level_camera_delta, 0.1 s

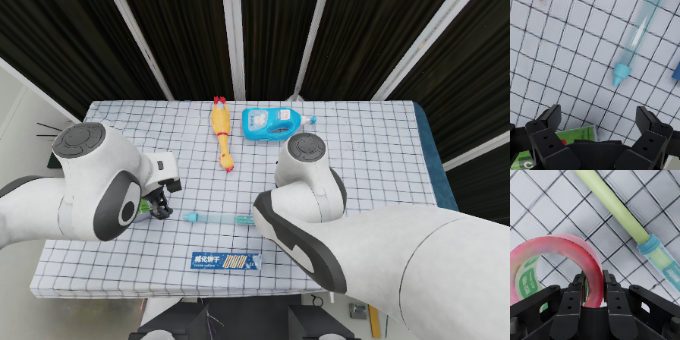R 100 669 180, 1 100 0, -72 1 -69, 17. L -249 595 150, 0 100 -1, 32 -1 -95, 85. Camera 753, 1 93 36, 100 -1 0

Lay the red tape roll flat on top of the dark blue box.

R480472473500500500483 L500500500500500500501
